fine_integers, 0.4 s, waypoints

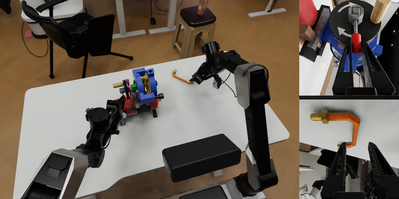R 514 -278 55, 41 30 -86, -66 75 -5, 29. L 385 91 185, 84 -50 -22, 25 0 97, 13. Camera -51 109 805, 55 -16 -82, -27 -96 0
51358,-27808,5496,-9448,24476,1902,2948,38504,9122,18487,15366,10081,6443,1260

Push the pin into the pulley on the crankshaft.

51356,-27813,5511,-9450,24480,1891,2844,39601,9098,18211,15331,10033,6435,0
